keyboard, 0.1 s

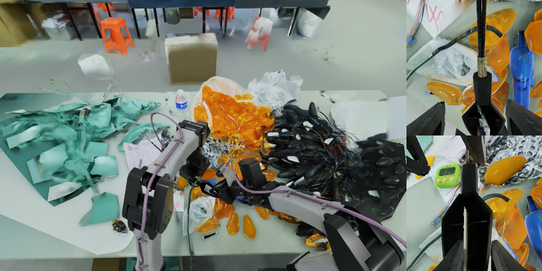R 46 696 344, -77 58 26, 52 35 78, 20. L -25 666 372, 5 99 -11, 58 7 81, 48. Camera 827, 0 74 67, 100 0 0

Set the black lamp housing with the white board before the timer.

R> x5 L> d1 f4 x1
